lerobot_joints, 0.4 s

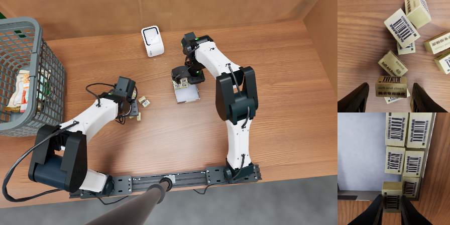R joints 14 130 104 -66 0 -82, 421 -148 47, 1 -1 -100, 99 11 0, 19. L joints -20 97 52 -32 -6 -24, 308 151 41, 25 1 -97, 6 -100 1, 47. Camera 20 -10 824, 32 -2 -95, -9 -100 -1
{"right_j1.pos": 14.3, "right_j2.pos": 130.1, "right_j3.pos": 103.9, "right_j4.pos": -66.1, "right_j5.pos": 0.4, "right_j6.pos": -81.9, "right_grip.pos": 18, "left_j1.pos": -19.8, "left_j2.pos": 96.9, "left_j3.pos": 52.0, "left_j4.pos": -32.5, "left_j5.pos": -6.2, "left_j6.pos": -23.5, "left_grip.pos": 46}

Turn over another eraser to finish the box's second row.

{"right_j1.pos": 14.2, "right_j2.pos": 129.5, "right_j3.pos": 102.2, "right_j4.pos": -64.7, "right_j5.pos": 0.3, "right_j6.pos": -82.0, "right_grip.pos": 12, "left_j1.pos": -19.9, "left_j2.pos": 97.3, "left_j3.pos": 52.4, "left_j4.pos": -32.6, "left_j5.pos": -6.3, "left_j6.pos": -23.7, "left_grip.pos": 45}
